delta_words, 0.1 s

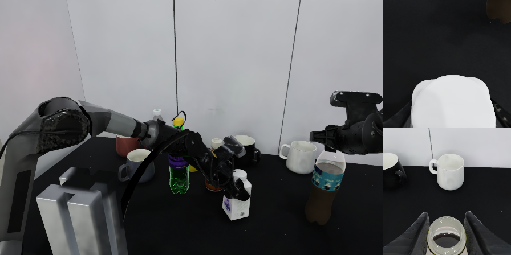R 327 263 521, 16 49 86, 98 0 -18, 31. L 127 427 559, 66 73 19, 29 -2 -96, 53. Camera 512, 0 41 91, 100 0 0

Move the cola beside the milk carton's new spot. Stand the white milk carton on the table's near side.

R right 2 down 18 away 2 tipnear 1 close 31 L right 2 down 13 away 5 tipaway 1 ccw 1 tipright 1 close 41
